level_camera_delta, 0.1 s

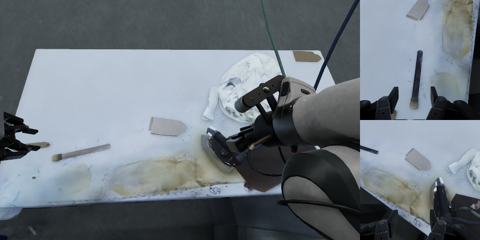R 183 534 234, -29 92 26, 81 9 58, 54. L -401 672 266, 49 85 20, 35 2 -93, 55. Camera 877, 6 89 46, 100 -7 0

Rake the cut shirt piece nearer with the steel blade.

R416521503492469504499 L492435479495489505499
